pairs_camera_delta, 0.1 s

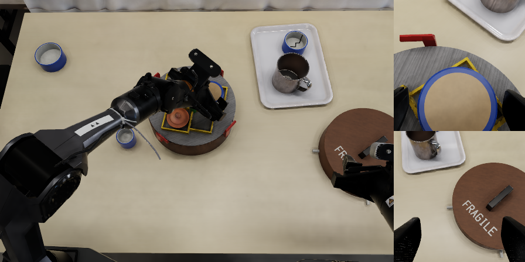R 314 60 629, 11 -38 92, 99 10 -8, 75. L 32 -92 836, 46 -11 88, 69 66 -28, 88. Camera 849, -1 -37 -93

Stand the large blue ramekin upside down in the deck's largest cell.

R: position x=+0 y=+0 z=+0 grip=-1 | L: position x=-7 y=+2 z=-10 rotation rx=-0.2 ry=+0.0 rz=+0.2 grip=+1
